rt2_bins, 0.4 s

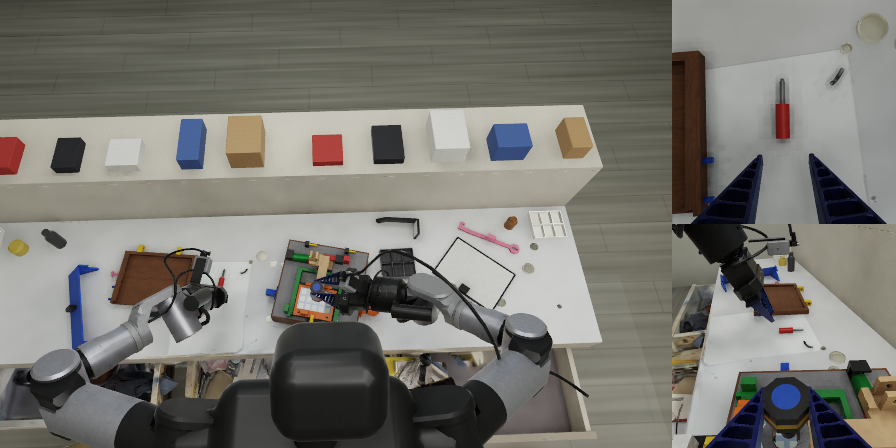R 363 4 161, 22 94 -26, 97 -23 0, 33. L 398 297 61, 49 -8 -87, -16 -99 0, 39. Camera -1 -26 1341, 42 -2 -91, -4 -100 1

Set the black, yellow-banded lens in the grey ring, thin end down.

0 127 127 120 130 131 130 255 128 128 128 128 128 128 157
